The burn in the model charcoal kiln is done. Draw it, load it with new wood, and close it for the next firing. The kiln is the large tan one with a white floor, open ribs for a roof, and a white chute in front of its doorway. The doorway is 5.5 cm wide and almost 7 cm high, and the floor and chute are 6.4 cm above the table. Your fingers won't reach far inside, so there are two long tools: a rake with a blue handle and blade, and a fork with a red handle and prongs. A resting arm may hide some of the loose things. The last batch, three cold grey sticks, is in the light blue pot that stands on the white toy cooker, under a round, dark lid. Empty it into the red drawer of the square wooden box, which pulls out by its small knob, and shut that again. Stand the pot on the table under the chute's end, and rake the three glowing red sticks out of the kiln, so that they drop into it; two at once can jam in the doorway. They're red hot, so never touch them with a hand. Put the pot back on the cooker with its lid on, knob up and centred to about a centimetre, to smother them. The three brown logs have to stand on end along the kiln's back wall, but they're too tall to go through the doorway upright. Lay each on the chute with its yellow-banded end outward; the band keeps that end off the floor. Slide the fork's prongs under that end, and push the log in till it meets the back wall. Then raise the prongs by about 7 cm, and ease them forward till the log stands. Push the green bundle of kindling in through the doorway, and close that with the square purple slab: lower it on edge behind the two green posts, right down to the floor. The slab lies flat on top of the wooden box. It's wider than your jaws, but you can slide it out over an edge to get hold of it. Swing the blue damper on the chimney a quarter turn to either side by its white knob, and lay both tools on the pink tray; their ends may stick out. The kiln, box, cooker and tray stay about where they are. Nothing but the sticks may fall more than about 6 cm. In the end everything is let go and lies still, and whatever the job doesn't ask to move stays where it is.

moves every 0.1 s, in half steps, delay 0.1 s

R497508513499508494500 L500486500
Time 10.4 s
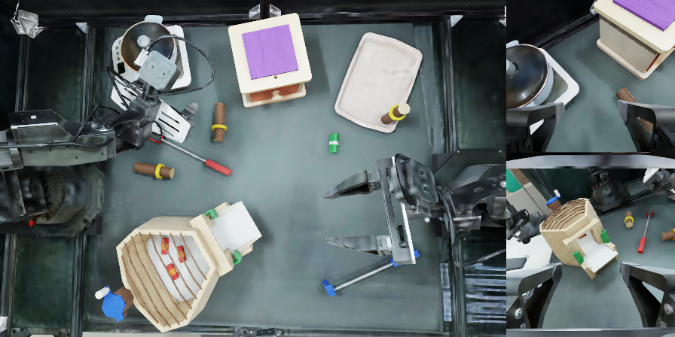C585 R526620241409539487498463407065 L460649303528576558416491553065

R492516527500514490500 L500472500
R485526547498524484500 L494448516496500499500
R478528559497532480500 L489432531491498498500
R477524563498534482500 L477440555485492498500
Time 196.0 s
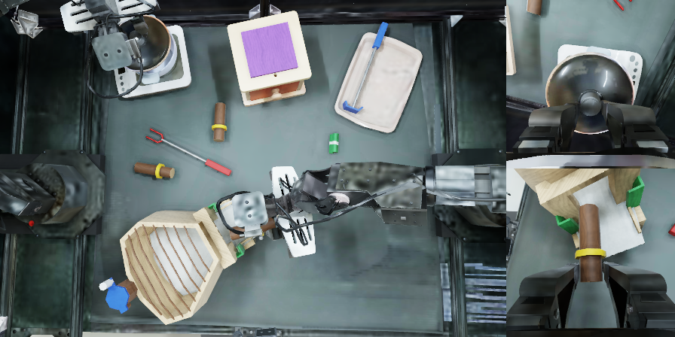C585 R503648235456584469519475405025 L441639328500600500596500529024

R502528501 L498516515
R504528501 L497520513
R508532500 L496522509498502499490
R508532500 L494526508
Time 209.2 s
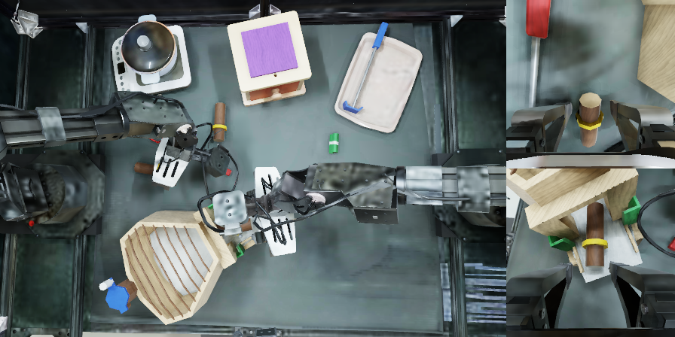C585 R495649235455584468518474405040 L446673263468588464515542590046

L500500502500500500460
L502500501500500500468
L502500501500500500476
L502500501500500500476
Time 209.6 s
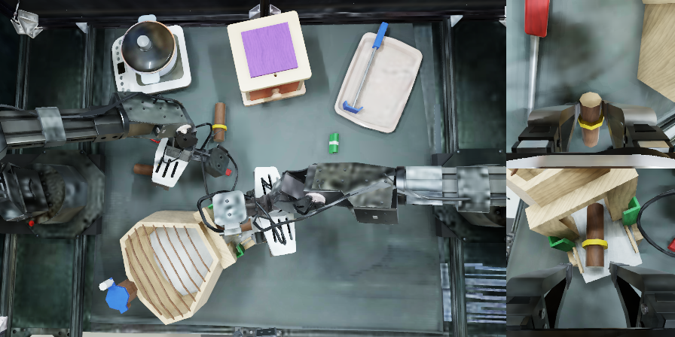C585 R495649235455584468519474405040 L445673263468588464515542589025

L502500501500500500476
L502484501
L502468501
L509456512509488502490
L520450522517478502490
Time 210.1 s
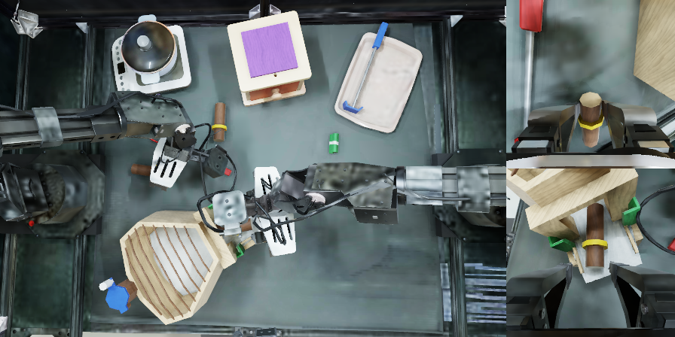C585 R495649235455583468519474405040 L445671263467587464514542590025

L526456531523470502490
L527464535526466504490
L528470538526466504490
L528470538526466504490
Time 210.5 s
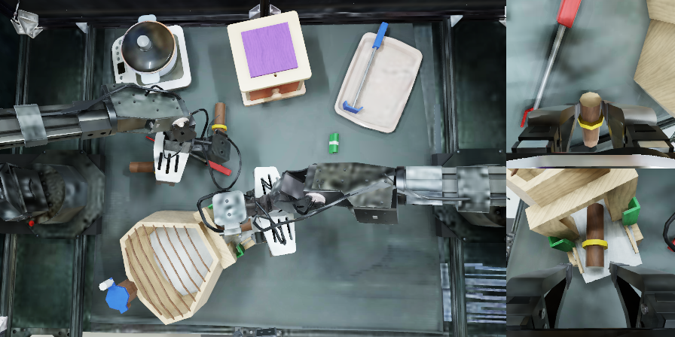C585 R495649235455584468519474405040 L448664267469590470493529595025

L528470538526464504490
L528470538528464503490
L528470538528466505490
L530468538528466503490
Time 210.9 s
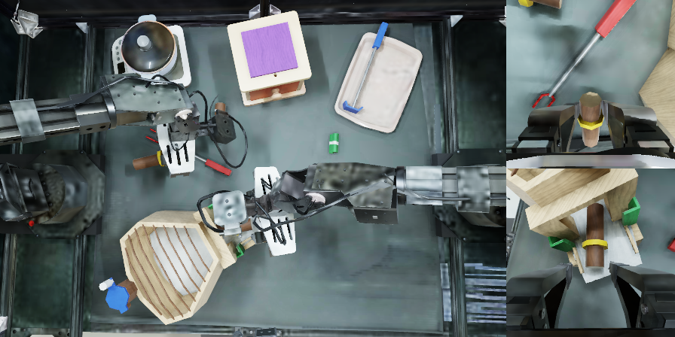C585 R495649235455583468519474405040 L451661272470592476473516595025

L528470538528466503490
L526472537528464505490
L528472538528464505490
L526472537526466506490
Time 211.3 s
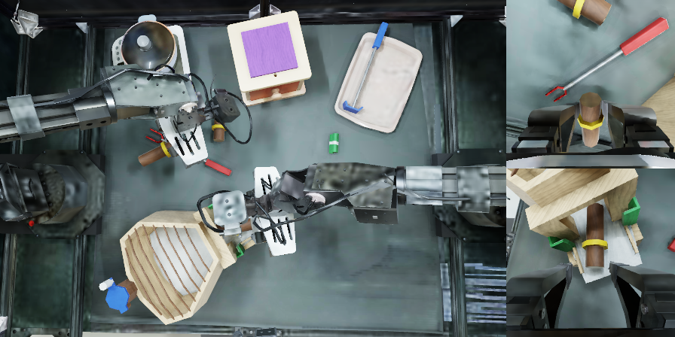C585 R495649235455583468519474405040 L455656278470594486450497586025

L526474537527466508490
L526474539527466508490
L526474539527466508490
L526472537528466505490
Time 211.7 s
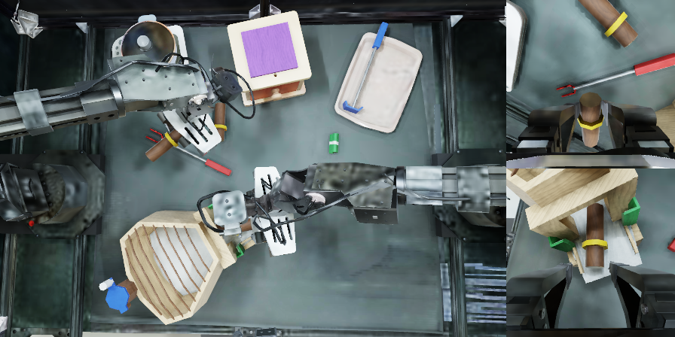C585 R495649235455583468519474405040 L458653283467594493433482572025

L515472554522466505490
L505472571515466502490
R494496510501504498500 L492474586509468502490
R490492517503508495500 L486476592506470501490
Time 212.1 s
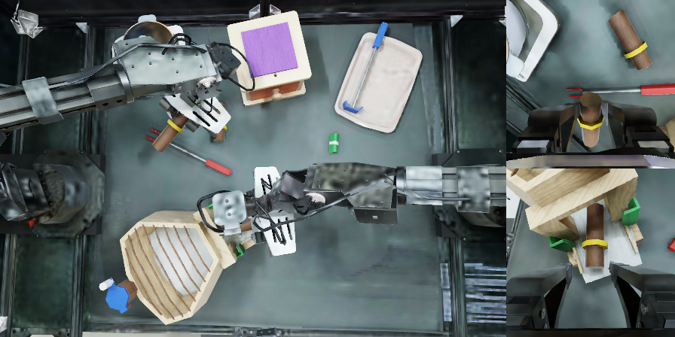C585 R495649235455584469518474405040 L459649291465594495423475559025

R487488522505510495500 L483476589506472499490
R475482539506516490500 L482476587506472499490
R464476554507522488500 L483476589504472499490
R467478551508520490500 L487480573504478499490
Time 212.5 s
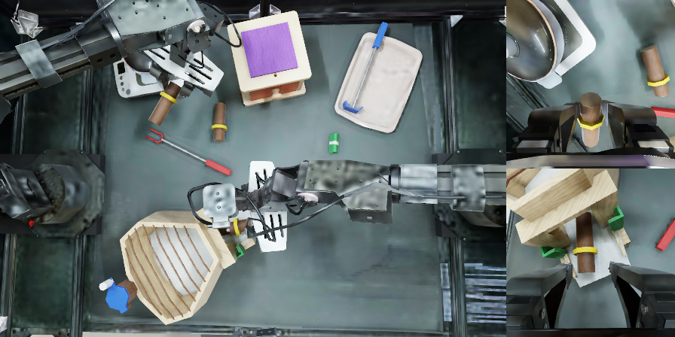C585 R492646239456586474509476403040 L456646305466594490415474545025

R465480560510522489500 L489484556504484499490
R460484563511526487500 L495486545504488499490
R463486559510524489500 L498486535504492499490
R462496563511526487500 L498488525504494499490
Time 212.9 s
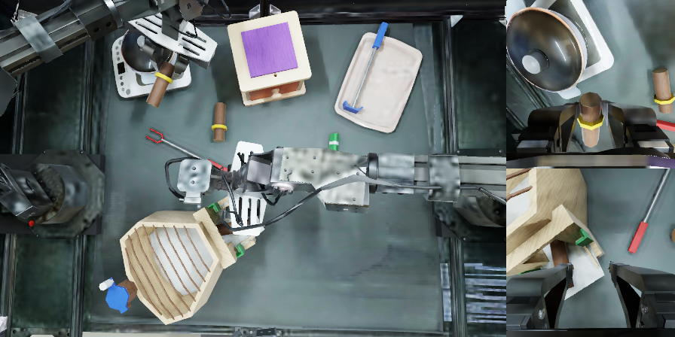C585 R485643249460590485493481402040 L453645313467593487411473537025

R459504566513530485500 L500490516
R470506553510522489500 L501492512
R472522546510522489500 L503492512
R474540544512526489500 L502492510
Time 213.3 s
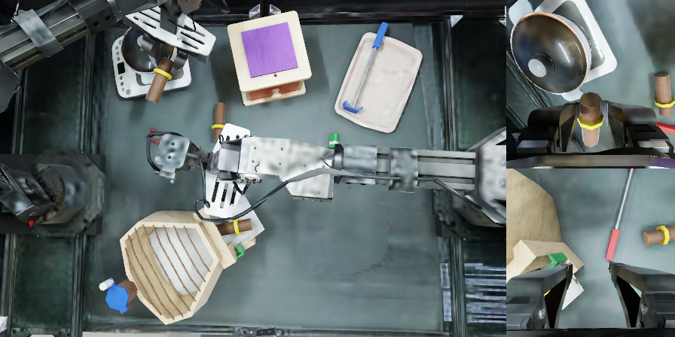C585 R479646259467594497475488404040 L453644315467593486410473535025

R478540534510524489500 L502492510
R482538527508518492500 L502492510
R485532522506516492500 L502492510
R487530522507516494500 L502492510
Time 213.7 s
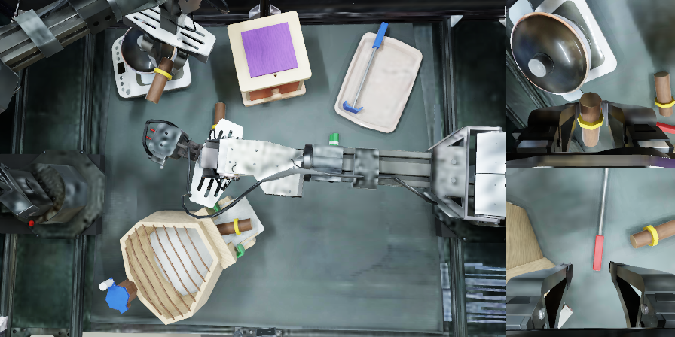C585 R476653264473596505463494407040 L453644315467593486410473535025

R490524517507512494500 L502492510
R491516515505510497500 L502494510
R494506508504506499500 L501496506
R495502503 L499496504
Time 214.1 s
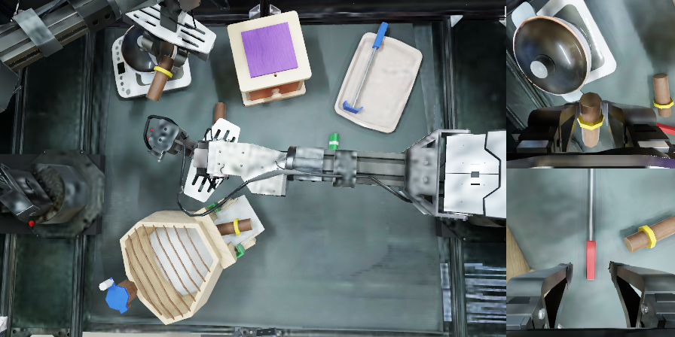C585 R474659267477597509456498410040 L453644316467594487410474535025

R496504501
R494506501
R496508501502502501500
R499512502
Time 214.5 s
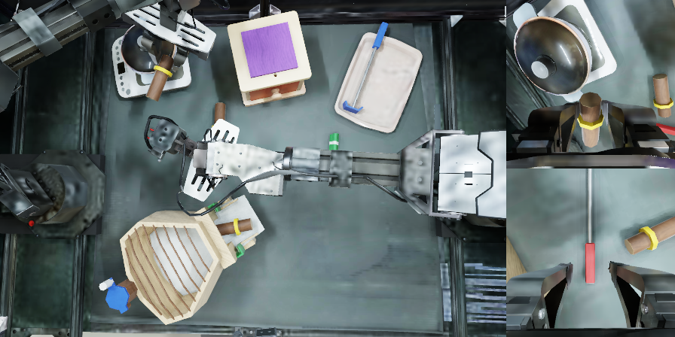C585 R474661268477597510455499411040 L453643316467594487410473535025

R498506500
hold
R500496500
R500494500
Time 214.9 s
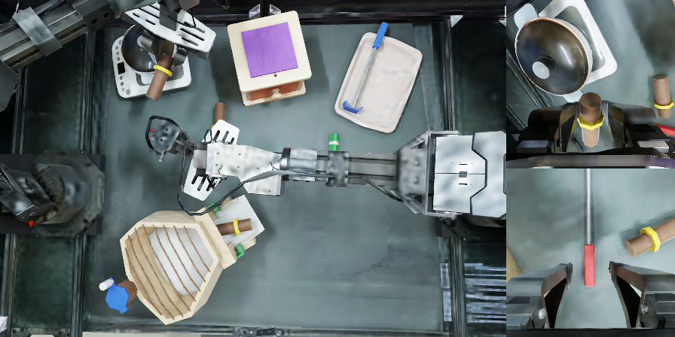C585 R473663268478597510454499411040 L453643316467594488410473535025

R500494498
R500494498
R500494500
R500494498
R500494500
R500494498
R500494498
R500494498
R500494498
R500494498
R503508497500502500500
R507520494
R508536492
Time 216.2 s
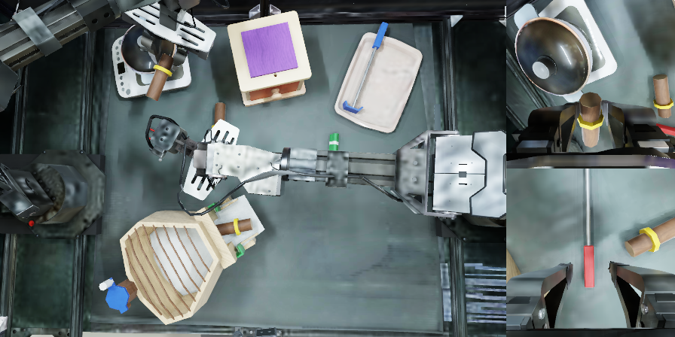C585 R473664268477597511454499411040 L453643316468594488410473535025

R506544492
R505536495
R505534495
R505532497
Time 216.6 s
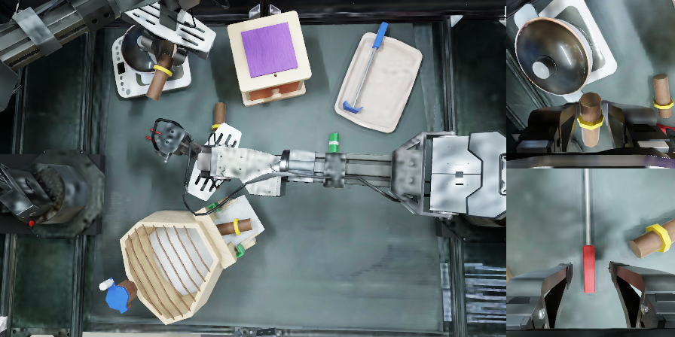C585 R473669268477597511453499412040 L453643316468594488410473535025

R505530497
R505528497
R505524497
R505518495
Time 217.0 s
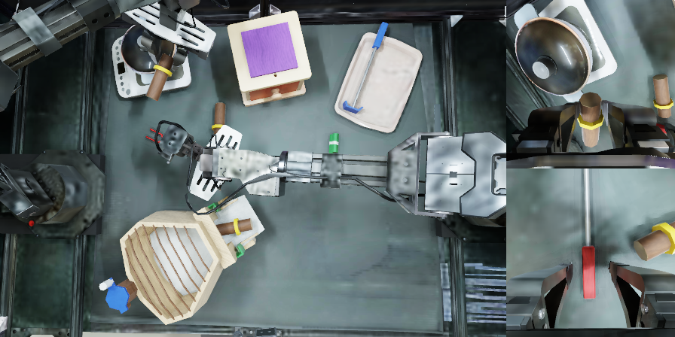C585 R473673268477597511453499412040 L453643316468594488410473535025

R507518496
R507520496
R501516498
R500512498
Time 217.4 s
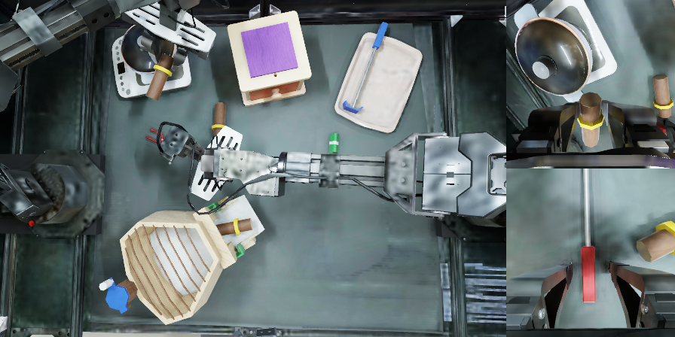C585 R474675268477597511453499412040 L453643316468594488410473535025

R498506499
R498506499
R500506498
R502504500
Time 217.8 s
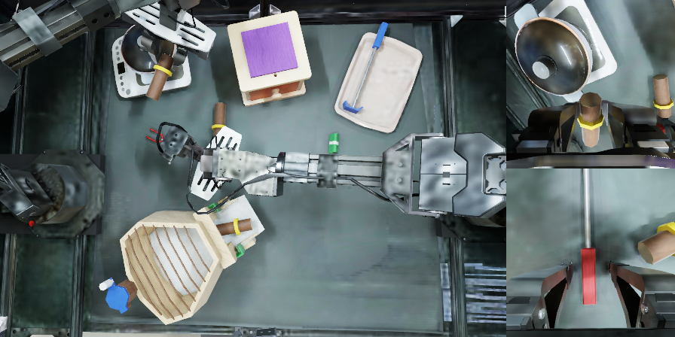C585 R473675268477597511453499412040 L453643316468594488410473535025

R502504500
R502504500
R502504500
R502504500
R501504498
R502504500
R502504500
R502504500
R502504500
R502504500
R503518497500498498500
R505526497
R507534494501498496500
R511538493
R507524496499498496500
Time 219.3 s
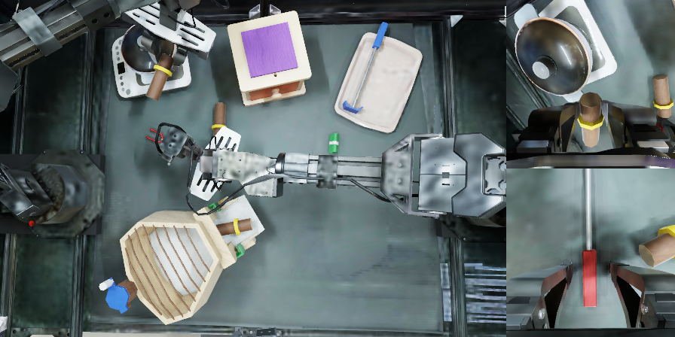C585 R473675268476596512454500411040 L453643316468594488410473535025

R504510499498500499500
R504510499
R505514497
R506514499
R506514499
R506514499
R506514499
R506514499
R506514499
R506514499
R506514499
R506514499
R506514499
R506514499
R508512498
R510510500
R512506499497502497500
R512502499
R510502500
R510502500
R510502500497502497460
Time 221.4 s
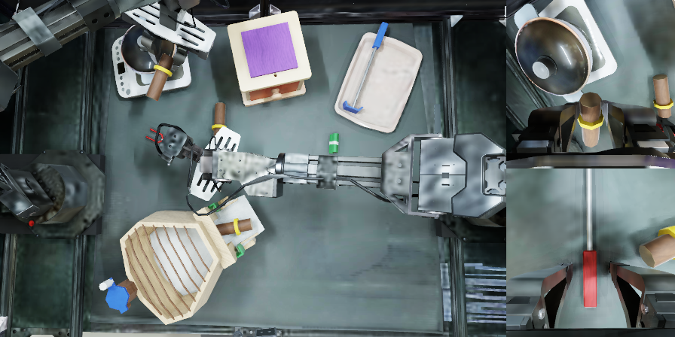C585 R472675268476596512454500411040 L453643316468594488410473535025

R510502500497502497460
R507502494498500499474
R506502492498500499487
R506502492498500499487
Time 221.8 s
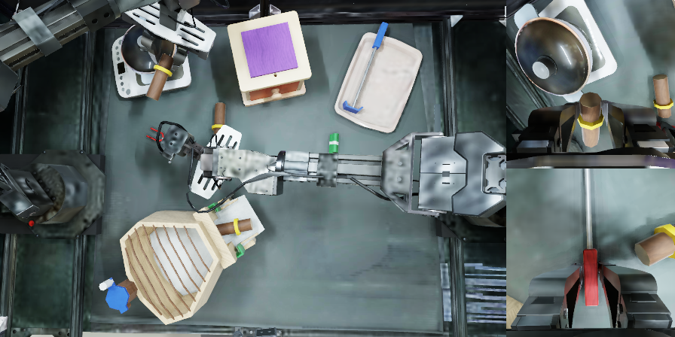C585 R473675269477597512454500411015 L453643316468594488410473535025

R506502492498500499487
R506486492
R504468493
R525444486498494499490
R543420481500488500490
R568402473500480502490
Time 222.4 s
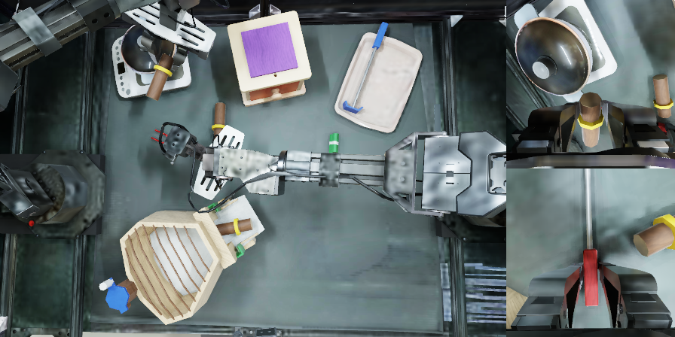C585 R477674268481598510455500411015 L453643316468594488410473535025

R585394467501474504490
R583406469499474506490
R576422473499478506490
R571432478499480506490
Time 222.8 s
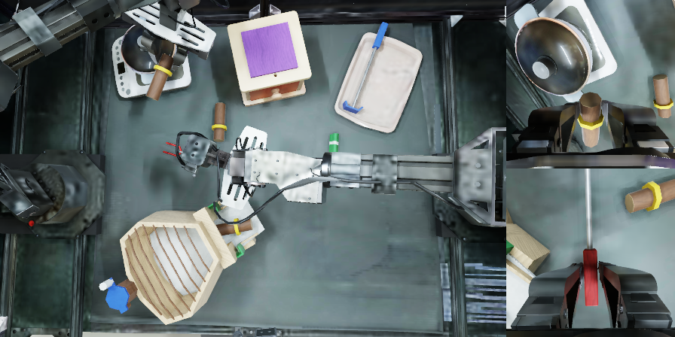C585 R493660263481598507470501405015 L453643316468594488410473535025

R546450485499488504490
R547454482499488504490
R559456479500484502490
R572450474500480502490
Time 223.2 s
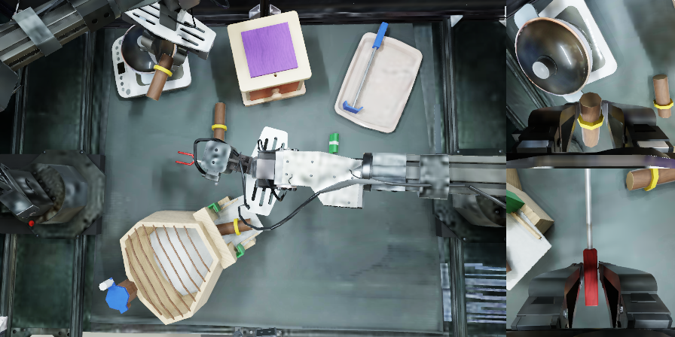C585 R501655261480598505477501403015 L453643316468594488410473535025

R549460482499486504490
R551464481499488504490
R561466481500484502490
R572460476500482502490
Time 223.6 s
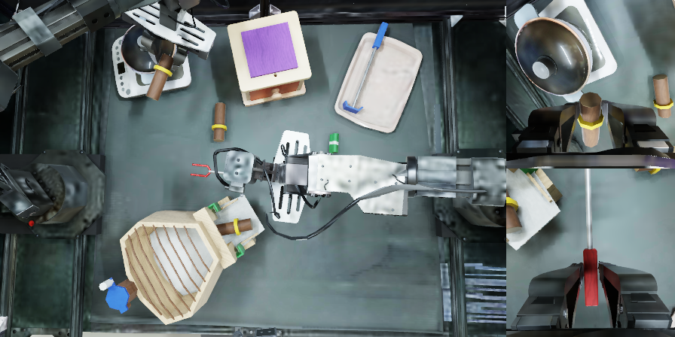C585 R511650258480598503486501401015 L453643316468594488410473535025

R551468479499486502490
R554474478499486502490
R567482477498484500490
R578478475500480500490
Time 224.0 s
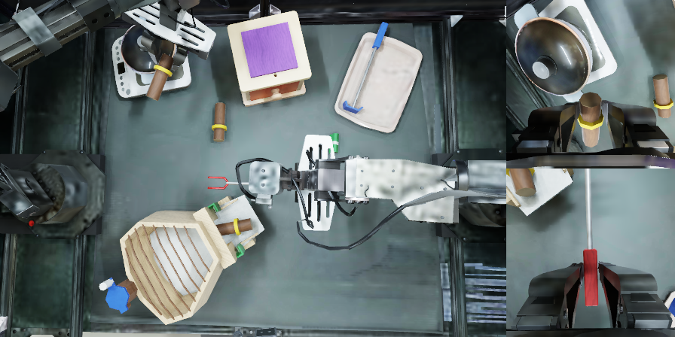C585 R521645255480598501495501400015 L453643316468594488410473535025

R555484480500486500490
R555500480500486500490
R567514477498484499490
R574520475498480499490
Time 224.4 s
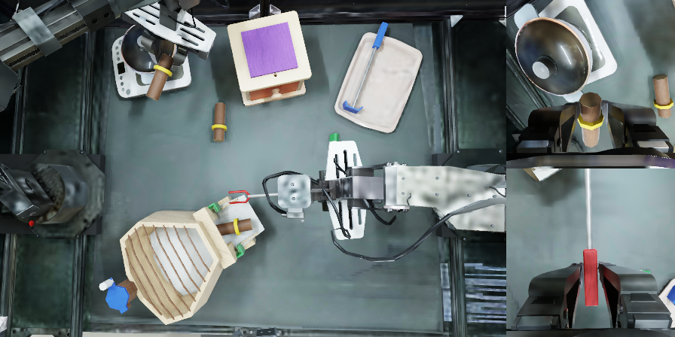C585 R533644251481598499507501400015 L453643316468594488410473535025

R553514481498486500490
R543518483500490500490
R542522486500490500490
R540522486500488500490
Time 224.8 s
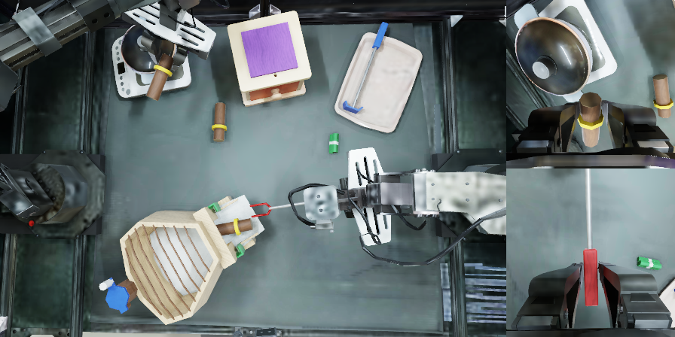C585 R541647248481598498513500401015 L453643316468594488410473535025

R534520487498490500490
R528520489498492499490
R520516491
R513516493
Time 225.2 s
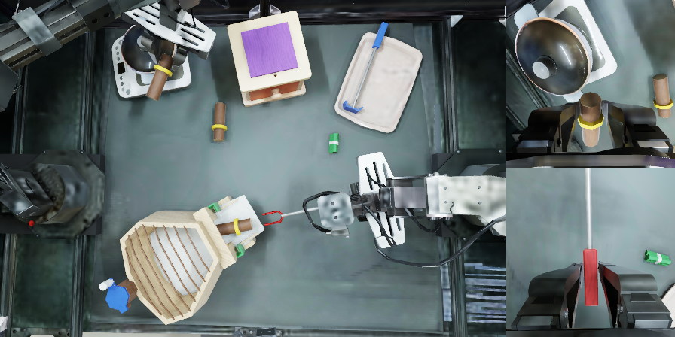C585 R546650247482598496519500402015 L453643316468594488410473535025

R504518493
R501518494
R501522494
R502526493500498498490
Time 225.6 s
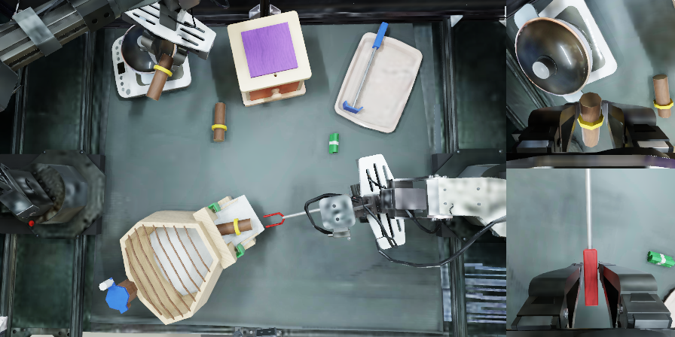C585 R546652246481598496520500402015 L453643316468594488410473535025

R502522493
R505516495
R505512497
R506510499
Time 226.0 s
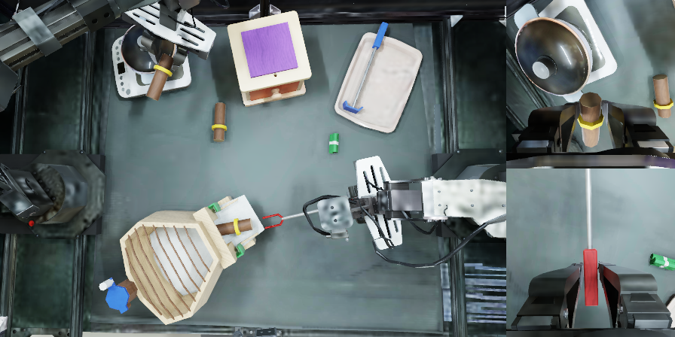C585 R546653246481598496520500402015 L453643316468594488410473535025

R506510499
R506510499
R506510499
R506510499
R506510499
R503508497
R501504498
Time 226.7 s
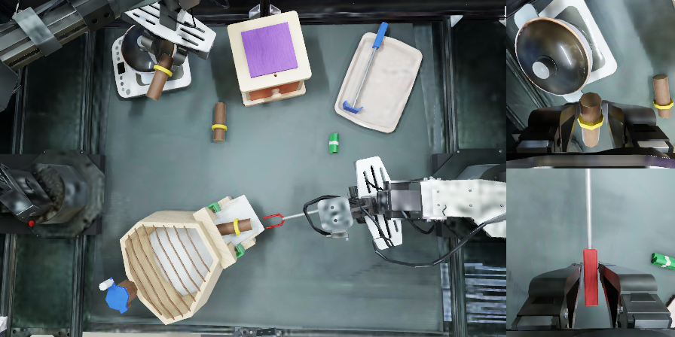C585 R546654246481598496520500402015 L453643316468594488410473535025

hold
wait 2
R487500505502498500490
R472498511
R462498513502496500490
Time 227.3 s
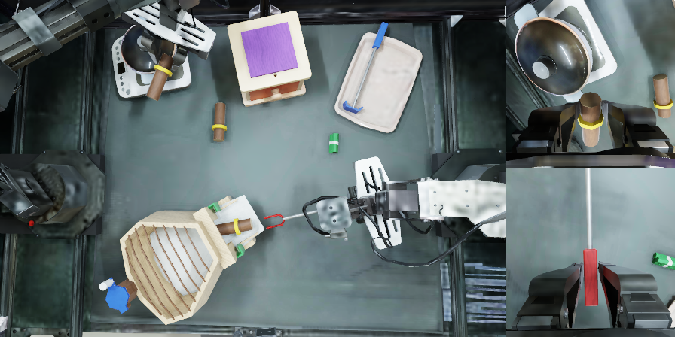C585 R546655246483598496521500402015 L453643316468594488410473535025

R460500514
R474514513
R486524510500500500490
R492518508
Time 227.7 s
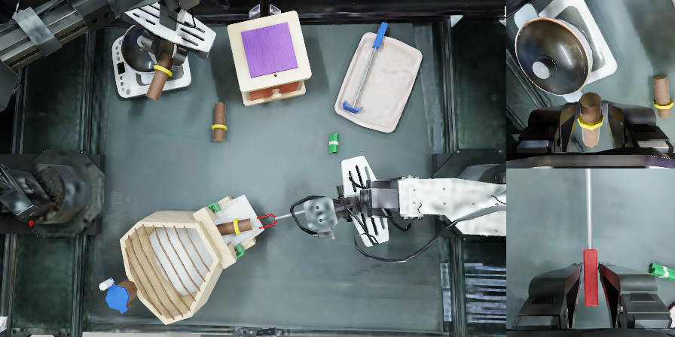C585 R542657246484599496524500403015 L453643316468594488410473535025

R498508507
R484500502
R468494497500504502490
R455492495
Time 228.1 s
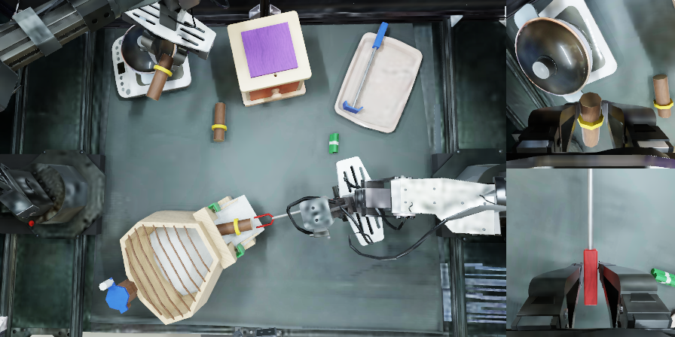C585 R541659246484599496524500403015 L453643316468594488410473535025

R449490492
R454474491499500506490
R461458493500500508490
R454468491499502506490
